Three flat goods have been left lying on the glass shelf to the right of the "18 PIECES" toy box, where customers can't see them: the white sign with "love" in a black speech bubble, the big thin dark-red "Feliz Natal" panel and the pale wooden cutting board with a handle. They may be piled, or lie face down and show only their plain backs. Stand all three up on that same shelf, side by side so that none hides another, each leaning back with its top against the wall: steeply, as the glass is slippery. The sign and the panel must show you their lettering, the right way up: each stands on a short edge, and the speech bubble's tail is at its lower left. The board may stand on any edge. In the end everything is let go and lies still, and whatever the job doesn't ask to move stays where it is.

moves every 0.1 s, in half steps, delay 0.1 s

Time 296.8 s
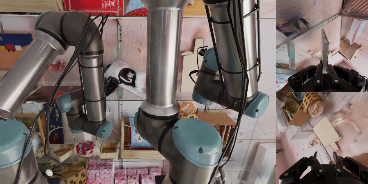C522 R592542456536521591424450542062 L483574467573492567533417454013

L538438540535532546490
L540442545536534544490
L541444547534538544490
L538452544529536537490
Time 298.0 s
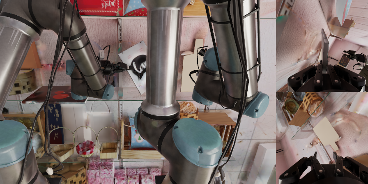C522 R592542456536521591424450542062 L495559481593510535536454419013

L525480532517524521490
L525482534519526521490
L522484530515522519490
L522486530517522519490
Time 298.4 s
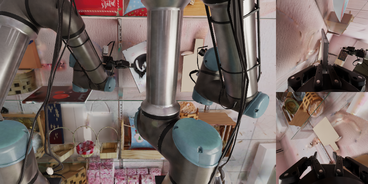C522 R592542456536521591424450542062 L498557484595516527531463412013

L524488530519524519490
L523490532521524522490
L525494534525526524490
L527498535526528526490
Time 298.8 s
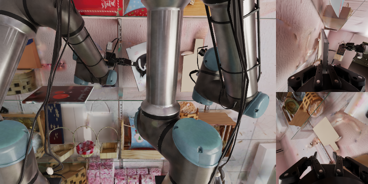C522 R592542456536521591424450542062 L501556488596523519525472407013

L525502532525526524490
L528506531526526526490
L528510531528526527490
L524512528527524524490
